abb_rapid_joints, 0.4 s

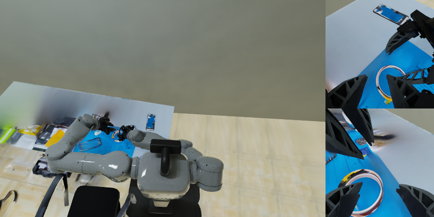R joints -50 -104 7 -62 54 27 -26, 371 339 59, 46 63 -63, 80 -60 0, 62. L joints 0 -3 30 -85 -48 4 -46, 380 400 105, 33 -47 -82, -82 -58 0, 33. Camera -191 7 1265, 55 2 -83, 6 -100 2
T_ROB_R: MoveAbsJ [-50.5,-104.1,7.0,-62.0,54.3,27.4,-26.3], vmax, fine, tool0;
T_ROB_R: g_MoveTo 61.6;
T_ROB_L: MoveAbsJ [0.3,-2.7,29.8,-85.3,-48.3,4.3,-46.0], vmax, fine, tool0;
T_ROB_L: g_MoveTo 32.6;

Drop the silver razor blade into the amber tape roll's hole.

T_ROB_R: MoveAbsJ [-50.3,-102.7,7.7,-65.6,55.0,29.5,-28.0], vmax, fine, tool0;
T_ROB_R: g_MoveTo 78.8;
T_ROB_L: g_MoveTo 33.0;
